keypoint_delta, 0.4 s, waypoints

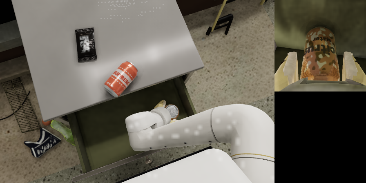R 137 1041 155, 47 82 32, -57 0 82, 96. Camera 830, 0 97 23, 100 0 0

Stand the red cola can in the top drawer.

R489421492497503493491504499
